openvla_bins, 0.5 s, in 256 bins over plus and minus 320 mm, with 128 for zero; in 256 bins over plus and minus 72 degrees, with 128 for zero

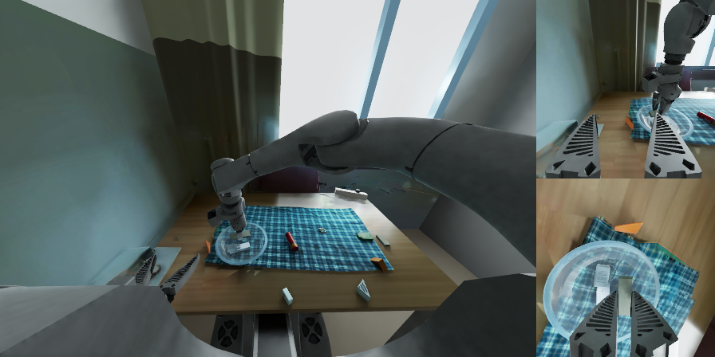R -132 256 690, -1 74 68, -37 -63 68, 27. L -277 241 452, -3 -23 97, 100 -1 2, 118. Base. Camera 586, 1 -89 -45

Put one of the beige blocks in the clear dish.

127 132 131 129 127 128 47 128 128 128 128 128 128 252 128 128 128
